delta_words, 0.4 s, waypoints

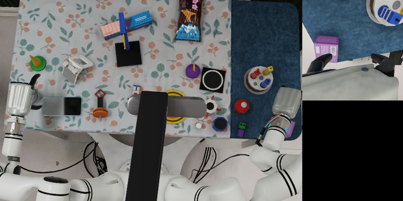R 481 1326 255, 24 97 2, 23 -8 97, 71, tips -3 57 131, -2 146 139, -12 91 82, -30 90 78, -49 95 76. L -412 1318 301, 43 80 42, 4 -48 88, 105, tips 14 36 132, 14 156 141, 22 87 83, 39 88 76, 57 95 71. Camera 1449, 0 98 20, 100 0 0

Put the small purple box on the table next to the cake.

R right 33 down 47 near 78 cw 7 tipleft 14 open 7t500501500i500499500
